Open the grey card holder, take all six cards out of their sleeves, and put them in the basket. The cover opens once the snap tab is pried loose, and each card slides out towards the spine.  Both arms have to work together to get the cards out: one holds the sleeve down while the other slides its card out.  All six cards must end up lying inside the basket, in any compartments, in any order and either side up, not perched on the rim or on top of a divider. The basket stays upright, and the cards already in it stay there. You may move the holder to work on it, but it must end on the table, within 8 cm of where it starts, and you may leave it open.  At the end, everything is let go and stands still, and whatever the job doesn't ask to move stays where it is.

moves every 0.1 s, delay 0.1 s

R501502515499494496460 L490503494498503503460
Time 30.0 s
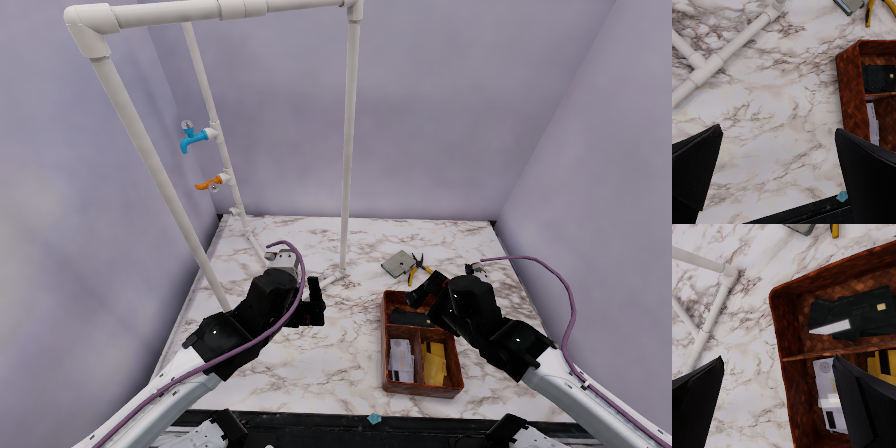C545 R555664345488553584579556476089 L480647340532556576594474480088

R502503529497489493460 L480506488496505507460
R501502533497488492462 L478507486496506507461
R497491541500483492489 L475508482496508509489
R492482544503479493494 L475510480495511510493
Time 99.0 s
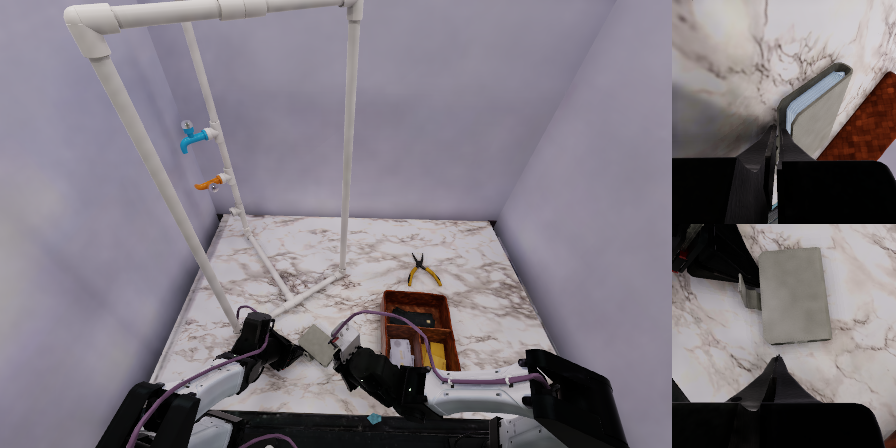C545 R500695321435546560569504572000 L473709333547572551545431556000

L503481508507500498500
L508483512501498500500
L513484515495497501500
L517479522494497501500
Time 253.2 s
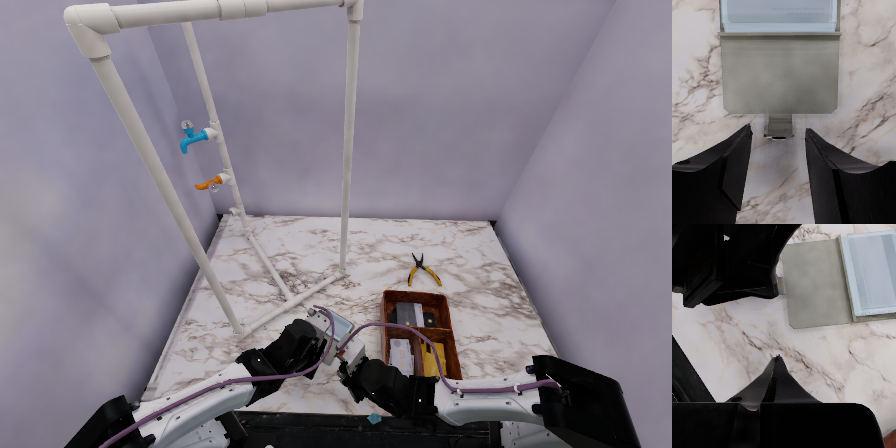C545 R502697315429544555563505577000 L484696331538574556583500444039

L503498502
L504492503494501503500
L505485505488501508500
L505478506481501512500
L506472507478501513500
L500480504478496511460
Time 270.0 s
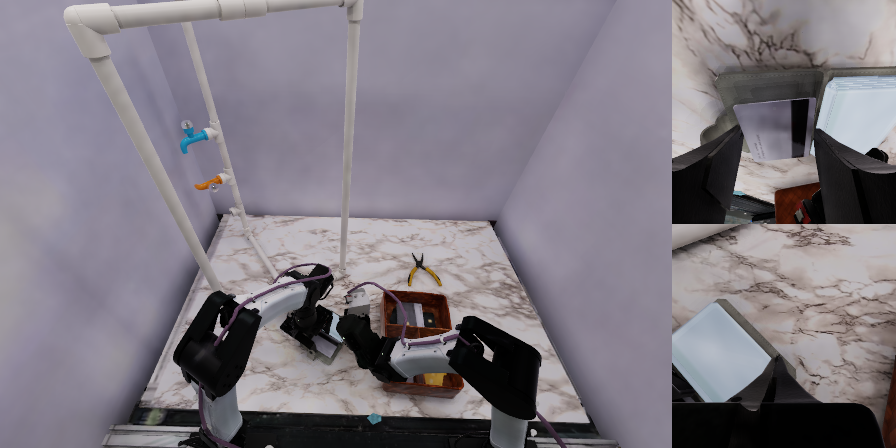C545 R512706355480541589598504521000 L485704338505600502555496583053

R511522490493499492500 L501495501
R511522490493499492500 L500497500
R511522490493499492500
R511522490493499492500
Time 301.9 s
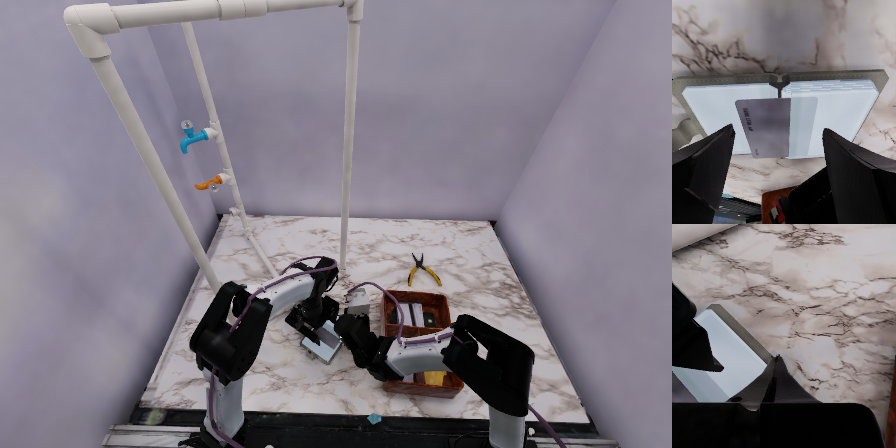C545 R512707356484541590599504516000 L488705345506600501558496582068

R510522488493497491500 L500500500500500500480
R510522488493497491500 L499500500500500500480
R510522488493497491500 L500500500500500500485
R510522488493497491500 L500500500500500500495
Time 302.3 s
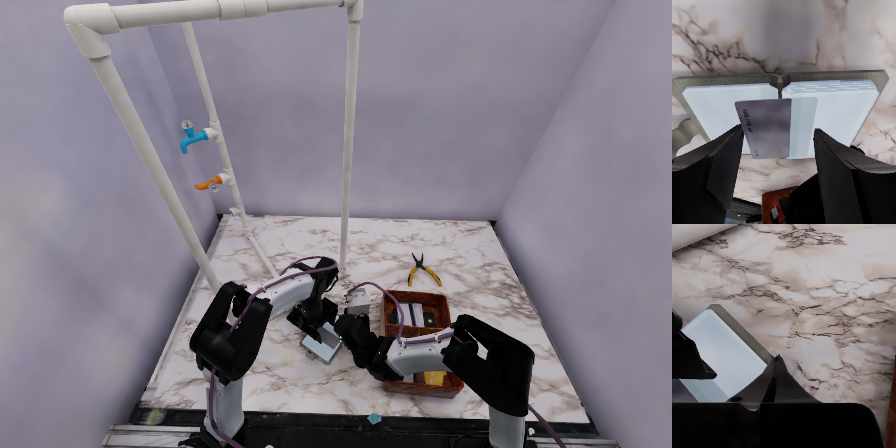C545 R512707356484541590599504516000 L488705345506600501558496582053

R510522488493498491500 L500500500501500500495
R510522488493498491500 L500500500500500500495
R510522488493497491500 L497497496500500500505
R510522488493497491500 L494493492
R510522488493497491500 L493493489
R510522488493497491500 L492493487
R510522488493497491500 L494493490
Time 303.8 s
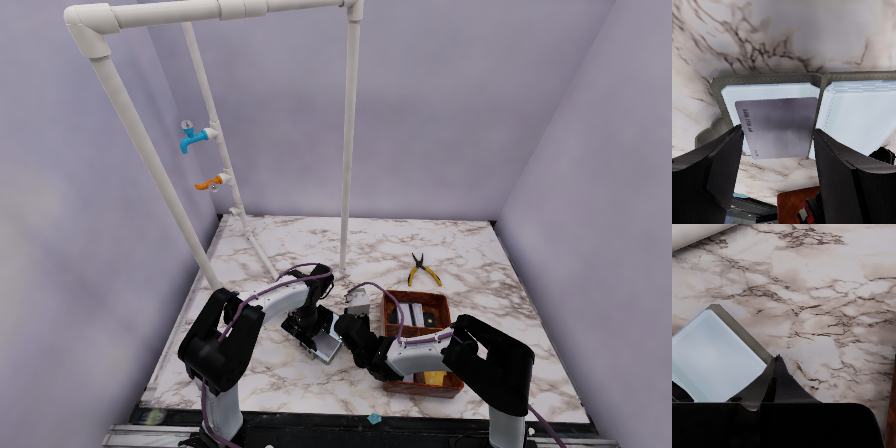C545 R512707356484541590599504516000 L485705339505600500558497582053

R510522488493497491500 L500491501
R509522488493497491500 L500492501
R510522488493498491500 L500494501
R510522488493497491500 L499498500
R509522488493497491500
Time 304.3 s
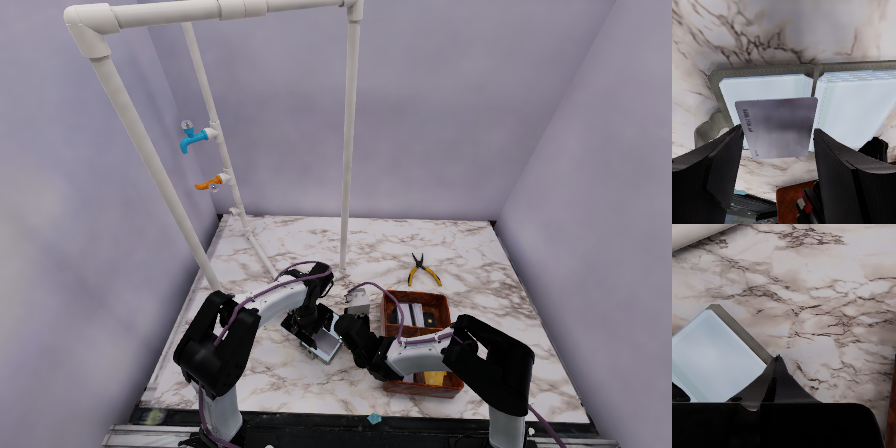C545 R512707356484541590599504516000 L485703339506600503558494581053

R509522488493497491500
R510522488493497491500
R510522488493497491500
R510522488493497491500
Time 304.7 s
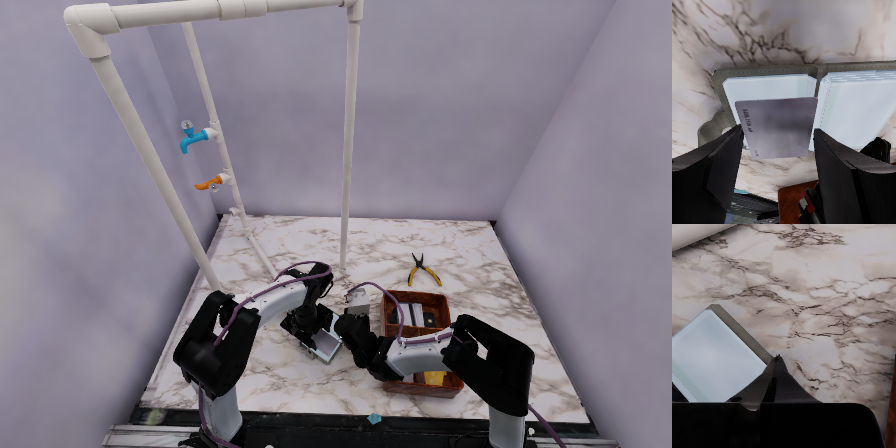C545 R512707356484541590599504516000 L485703339506600502558495581053

R510522488493497491500
R509522488493497491500
R509522488493497491500 L501493502
R510522488493498491500 L501486502501501499500
R505508492496498495500 L504479506
R500494497499499499500 L508473512
R499490498500500500500 L509475513502500499500
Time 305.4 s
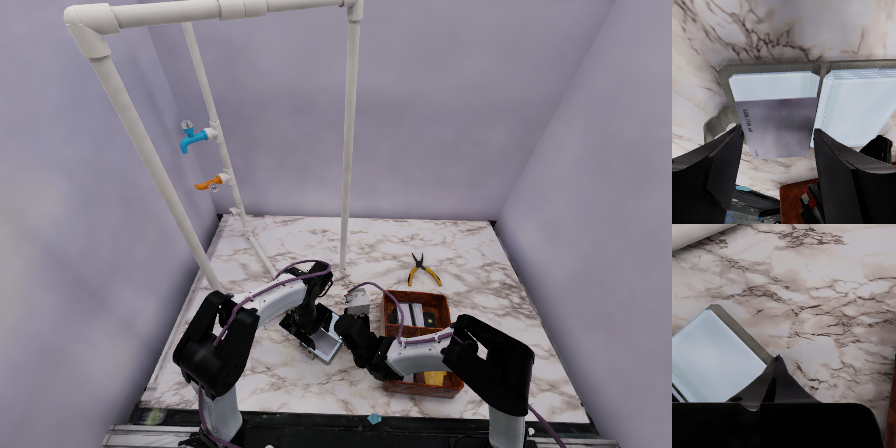C545 R512707356484541590599504516000 L485701339505600501558496581053

R500484498 L504475521
R501477498 L497478526
R502472497 L493479533
R502469498 L502481533501507502500
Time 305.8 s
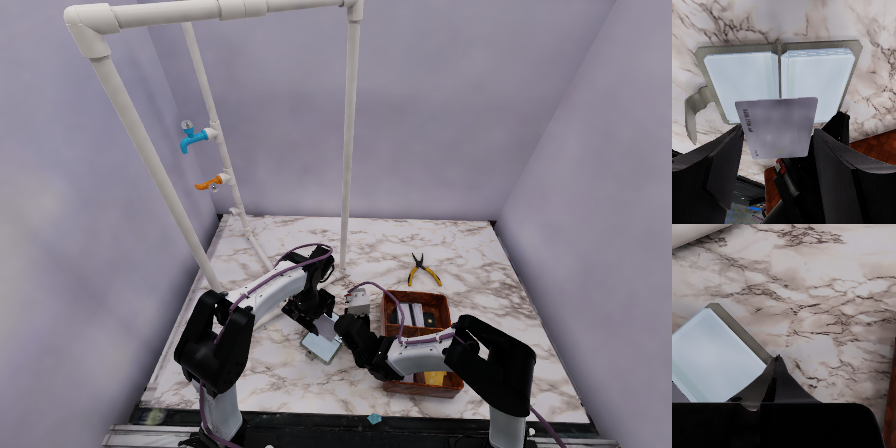C545 R513707356484542589599503517000 L486692347507600505558492581053

R501465501502500503500 L513483527503514504500
R499465504503500504500 L517488516503515504500
R494458494504501505500 L523487515506517504500
R490451483505501505500 L527487515507519505500
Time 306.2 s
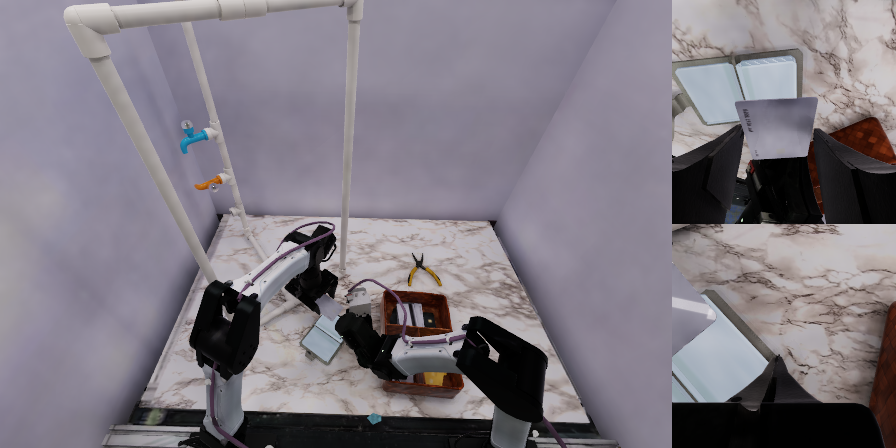C545 R515705353484546587598500519000 L488685358507599510564488576053

R490453484505502505500 L523491514506516504500
R486452482506498506500 L530492514508517504500
R487455485506496507500 L534494510509518505500
R489459492506496507500 L531496509508515504500
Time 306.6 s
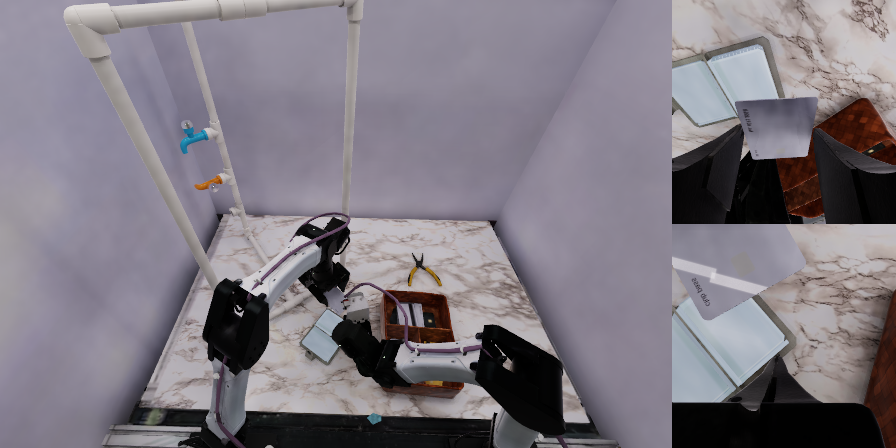C545 R513701346480548585597499524000 L495680362506599516575485564053

R487462488505491506500 L538495509509517504500
R486468485504485505500 L539495509510518504500
R489473486504486504500 L533497509509515504500
R485472484504482505500 L538499504510517504500
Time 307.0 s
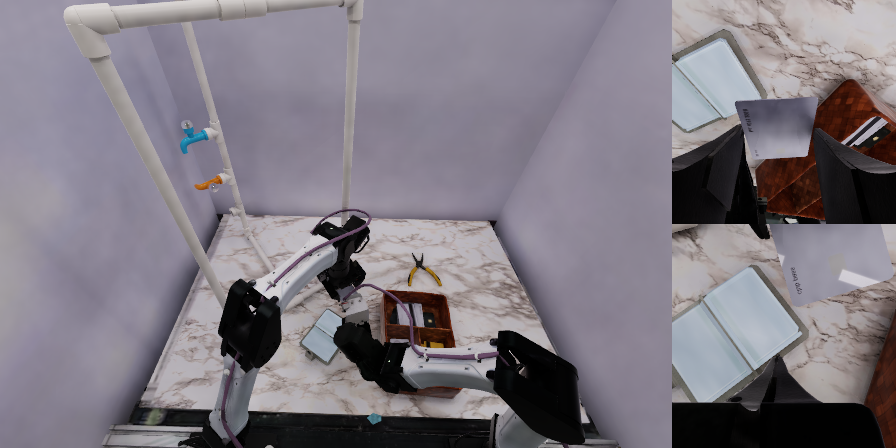C545 R511698342472549583595500532000 L506677364507597523585482550053

R480468484505480507500 L541500500511518504500
R480467488506483508500 L536501502510515503500
R477466486506481509500 L542501503512516502500
R475466485505479509500 L547500505513517502500
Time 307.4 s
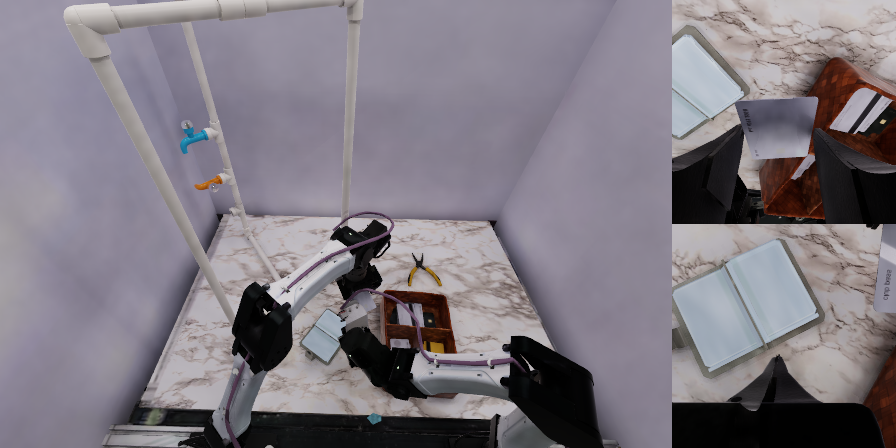C545 R509698336460552576588500547000 L515676362507596528593483534053

R478467487505482509500 L540500508512514501500
R476471487505480509500 L547500506514517501500
R473475487506478509500 L548502503515519501500
R476476491506482509500 L539501506513515500500
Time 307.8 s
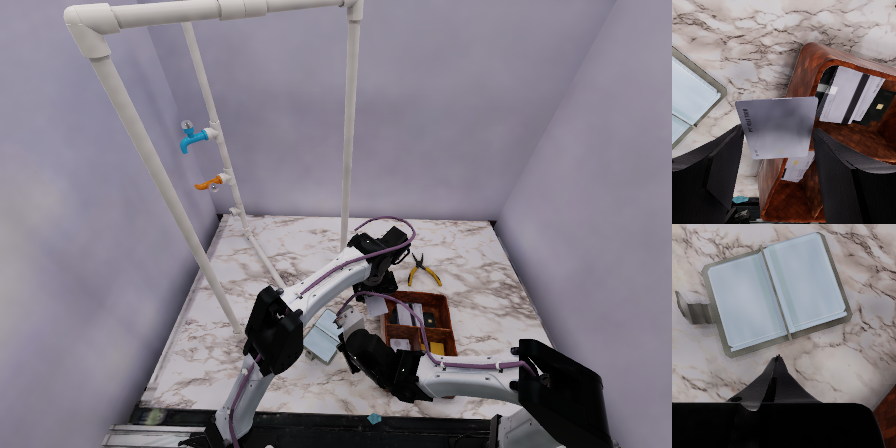C545 R506699331447553566579502562000 L525676361510593534597484518053

R472480495506484509500 L546501505514517500500
R468484499506487510500 L550501505515518500500
R471484502506490509500 L543500507514514499500
R472491506506494508500 L545509507511511498500
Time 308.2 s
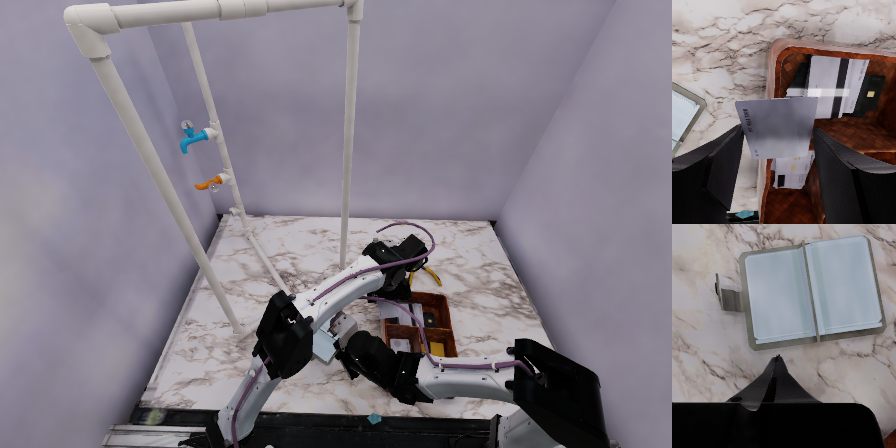C545 R502701327437554556568504573000 L535676360514590541599485500053

R471490509507497509500 L545517508508506498500
R470486512508499511500 L542518511507504497500
R473485512508499511500 L537524510506502497500
R474479511508499512500 L529524505504502498500
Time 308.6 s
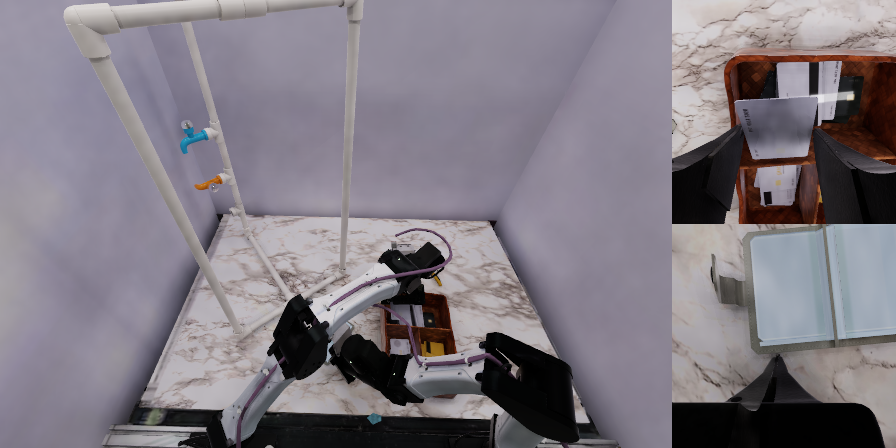C545 R500709326436556553566504575000 L545681361516588544599486492053

R477477510508499511500 L527519506505501497500
R480480509507500510500 L526516507505500496500
R483481508507500509500 L523512506505500495500
R485481507506500508500 L521509505505500495500
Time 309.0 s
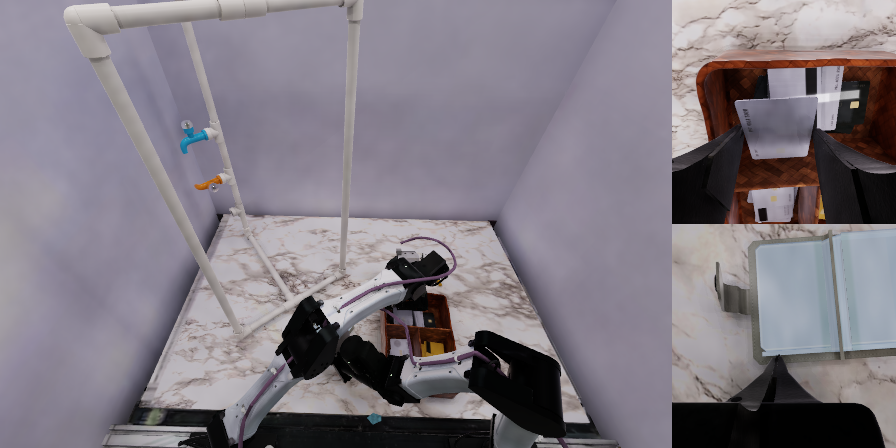C545 R497709327434552554565504576000 L548688361515589543599488491053

R486481506506500507500 L520508505505500495500
R488481505505500506500 L517511504504500496500
R488481505505500506500 L516515503503500497500
R488481505505500506500 L514519501503500497500
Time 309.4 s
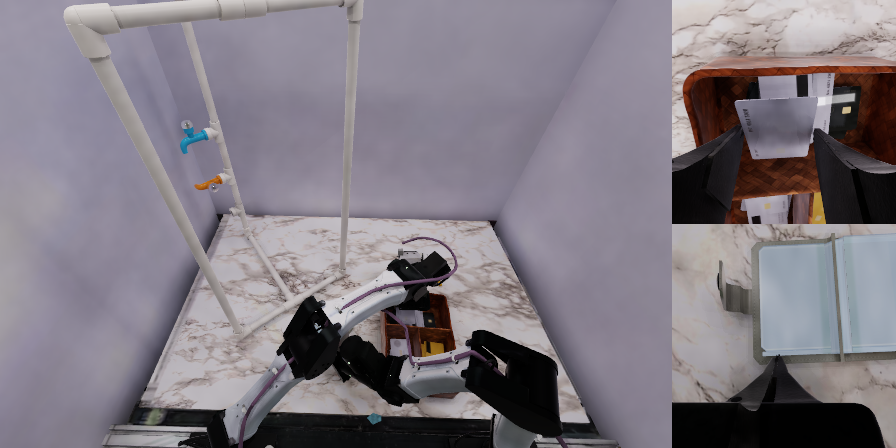C545 R496709328433551554565505576000 L550688362517587545598485491053

R489482505505500506500 L513522500
R490483505505500505500 L512521499
R492485505504501504500 L513512500502500498500
R495488505503501503500 L514507502503500497500
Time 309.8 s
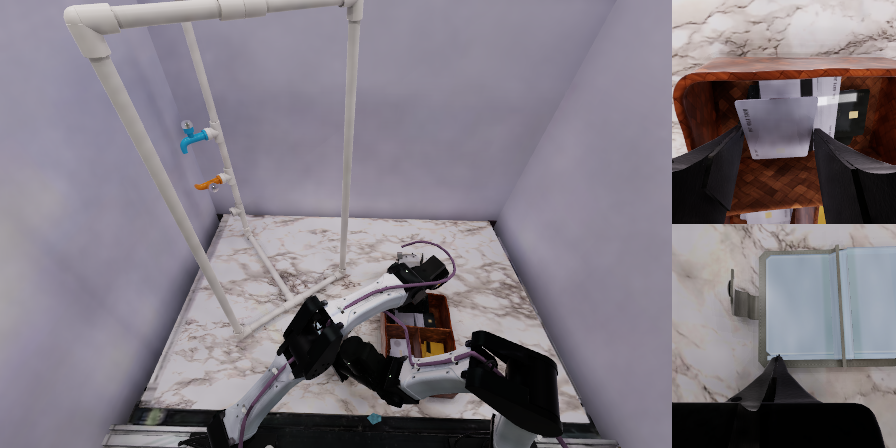C545 R495707328431548554564505577000 L550691362517588545599486491053

R496490505502501502500 L513507501503500497500
R497492504 L513507501503500497500
R498494503 L513507501503500497500
R500496501 L511508500
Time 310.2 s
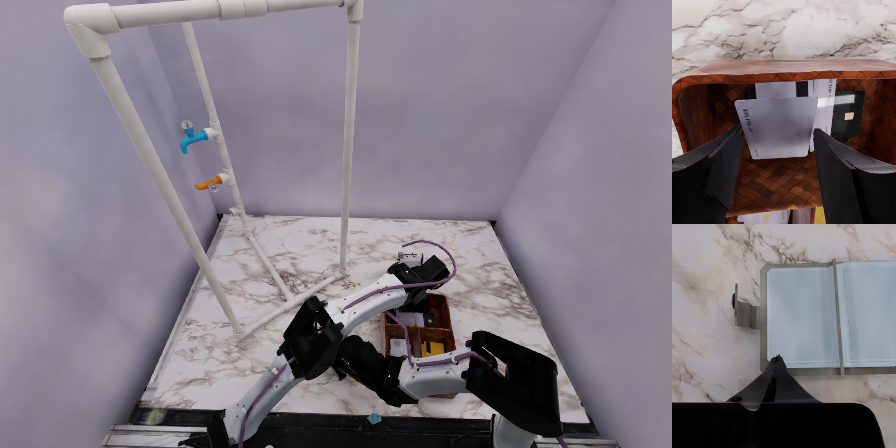C545 R493706329431546556564504577000 L551691362518587546598485490053

R501498500 L507509500
R501498500 L502508500
R501498500 L499505501
L498501501
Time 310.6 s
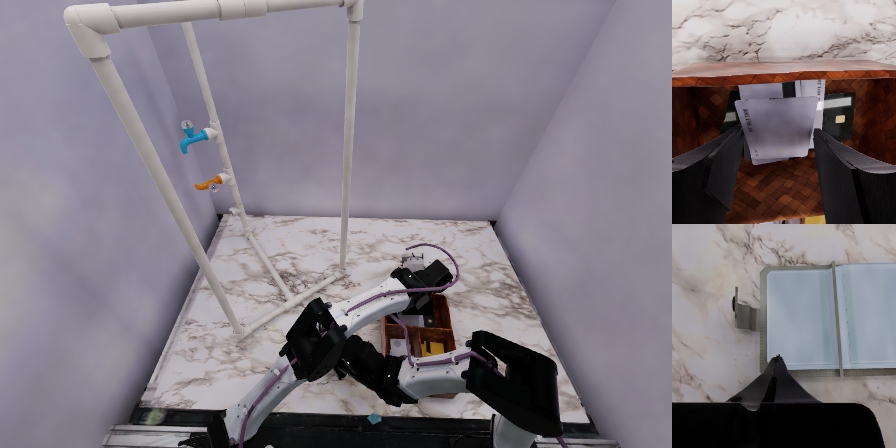C545 R493705329431546556564504576000 L553693362519586547598484489053

L499498501
L499498501
L498498501
L499498500
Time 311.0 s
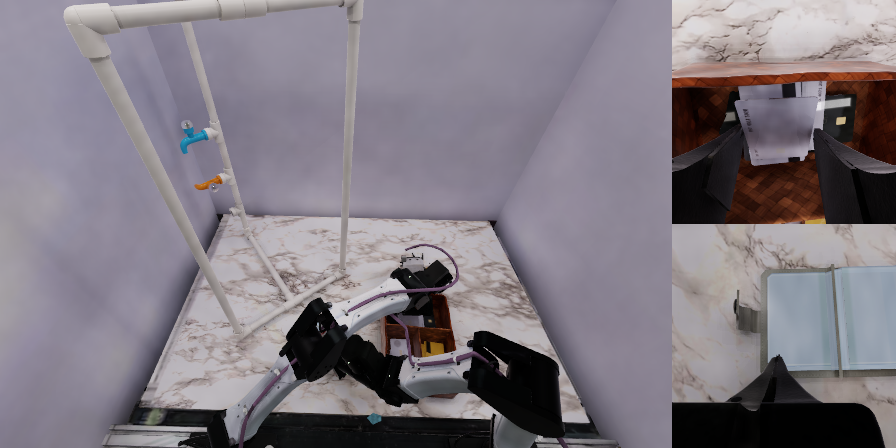C545 R493704329431545556564504576000 L554694362519586548598483490053

R501502500 L499498500
R501503500
R501503500 L499498500
R501502500
R501502500
R501502500
R501502500
R501502500
hold
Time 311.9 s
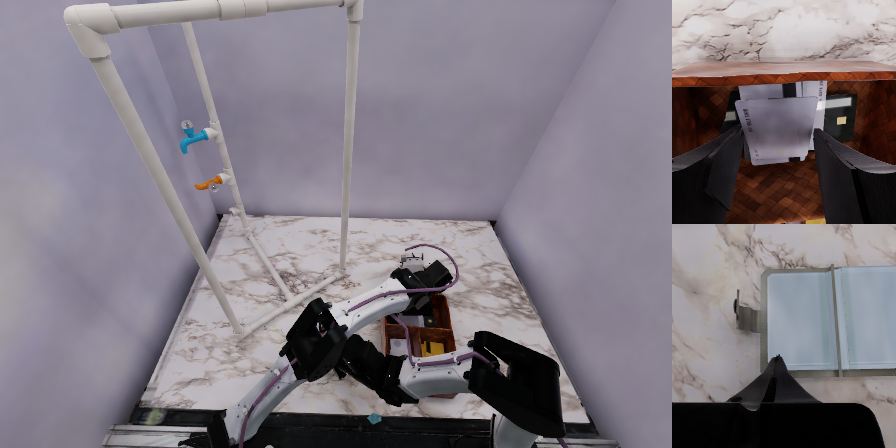C545 R493704329431545556564504576000 L553694362519586547598484490053

hold
L501498500
L501498501
L501498501
L501498501500500500514
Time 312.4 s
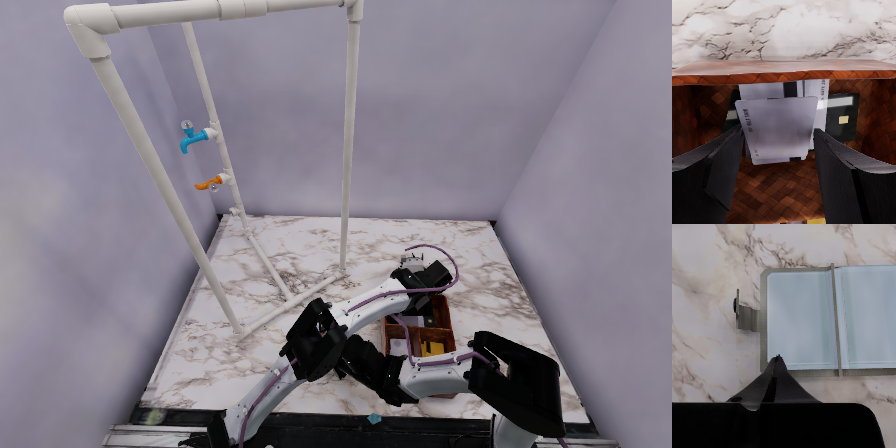C545 R493705329431545556564504576000 L553694361519586547598484490053

L501498500500500500509
L501498501500500500507
hold
L499504500
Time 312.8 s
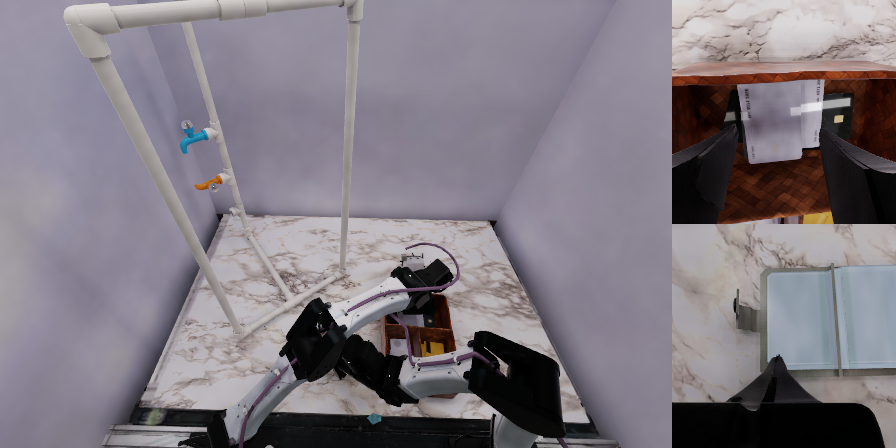C545 R493705329431545556564504576000 L553692362519586547598483490062

L500504499
L500503499
hold
hold
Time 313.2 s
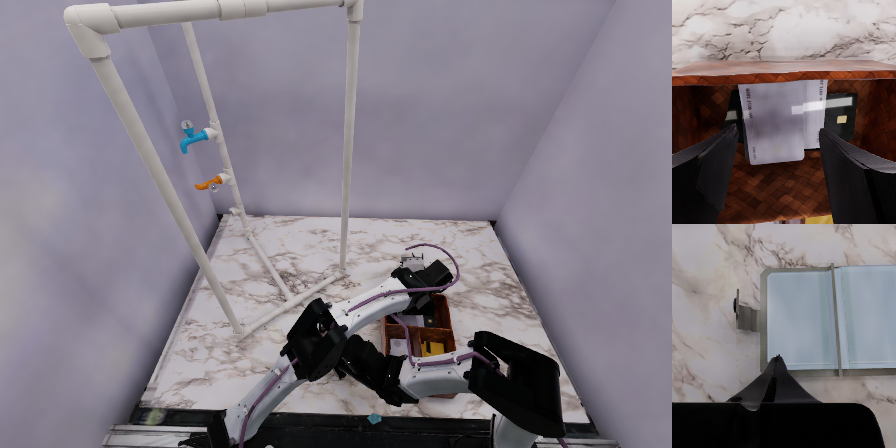C545 R493705329431545556564504576000 L553693361519586547598484490062

L497485498
L494470496
L494467496
L485462496500499498460
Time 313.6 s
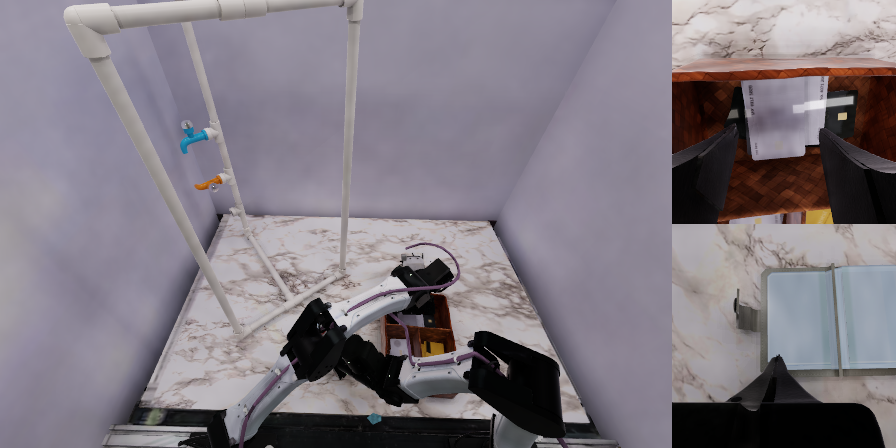C545 R493705329431545556564504576000 L553691361518587547598485490062

L474461495498497498460
L473464494498497499460
R497501500500504500500 L464462497497495497476
R494502501500507500500 L458466498496494496480
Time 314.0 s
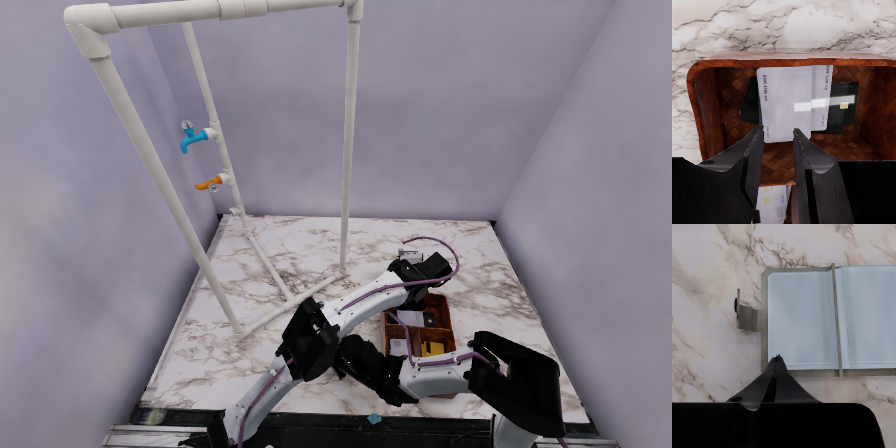C545 R493705329431545556564504577000 L549684361517587547599485492013

R492503503500511500500 L450473496494493496493
R493504502499510500500 L463478496495495496500
R498510501499508499500 L468482496493491494500
R502513501499506499500 L470488496491487493500
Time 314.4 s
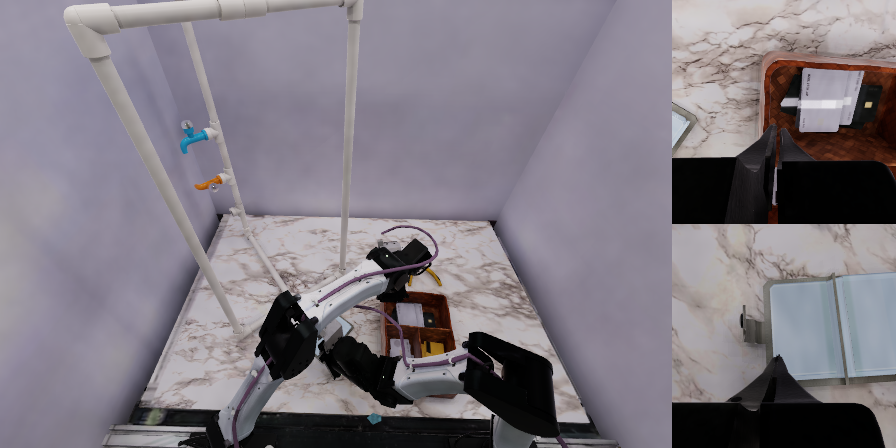C545 R490704330433544560568504573000 L535678363514588545599484501000

R503514501499504499500 L463496494487483494500
R501514500500503499500 L458497494484480494500
R500511500 L457494495484478493500
R500510500500503501500 L459493492484478492500
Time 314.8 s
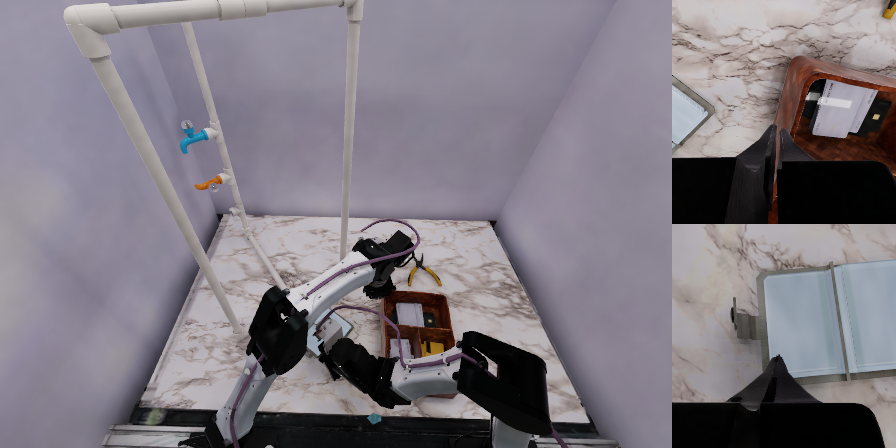C545 R491707330435546561570503572000 L526679364510592538597482518000

R499507500500503501500 L463496489484478492500
R500505500501503502500 L467498487484478491500
R500504500 L470501487483478491500
R500504500 L471503487483478492500
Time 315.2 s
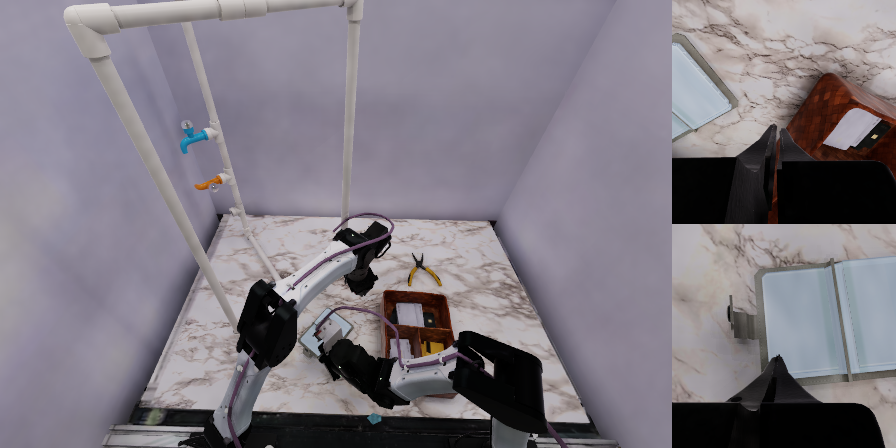C545 R491708330436546561570504571000 L514680365507596528589482542000

R501505499 L471503488483477492500
R501505499 L471503488483477492500
R501505498 L474509486484479492500
R502504498 L478514484485481493500
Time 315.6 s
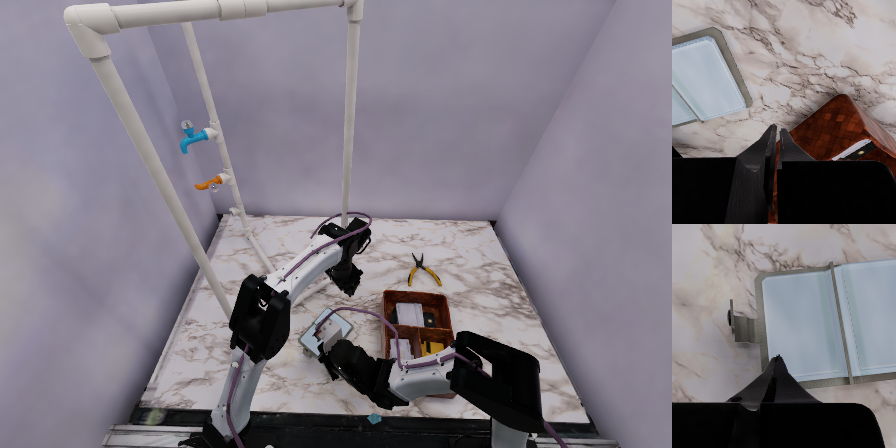C545 R491708330436545562571504570000 L505684366506598516576485564000

R503503499 L489524482489488494500
R503503499 L500527483494493494500
R502503499 L507527487498497494500
R502503499 L509516493501498494500
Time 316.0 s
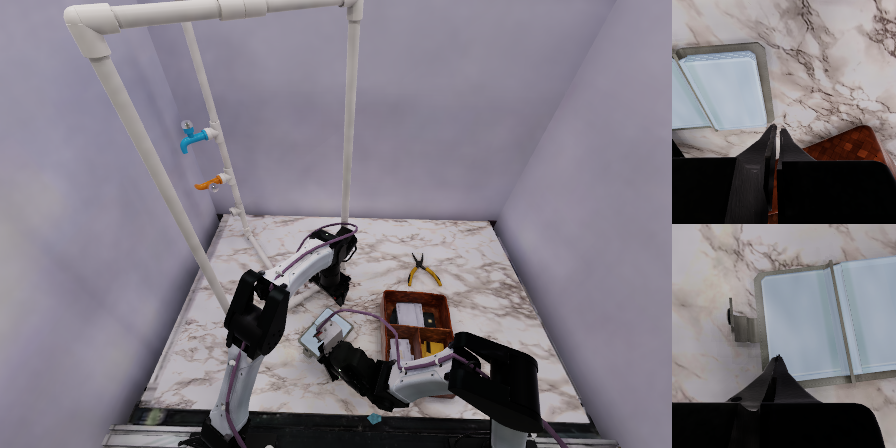C545 R491708330436544563572504570000 L499694362504600505566494574000

R502503499 L510511496502499493500
R502503499 L510509496502500494500
R502503499 L509511492501500495500
R502503499 L508509491500501496500
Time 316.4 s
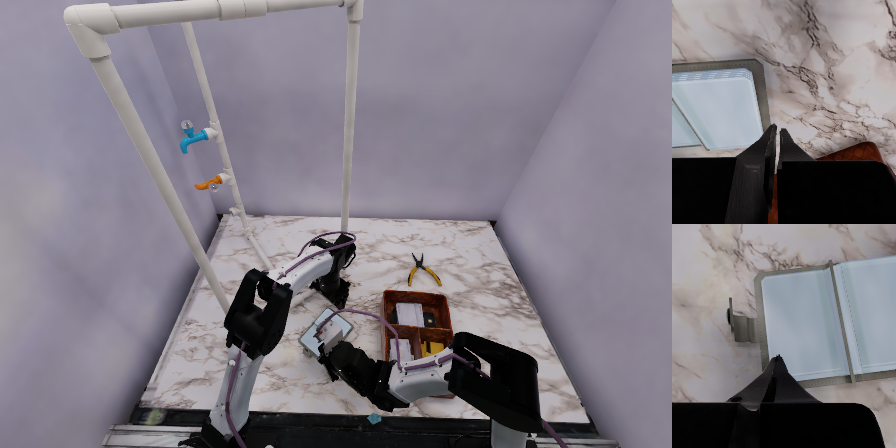C545 R491708330436544563572504570000 L500700362506600506565491576000

R502503499 L508508491500501496500
R502502499 L507505491499501496500
R502503499 L505506490499501497500
R502503499 L505508489498501497500
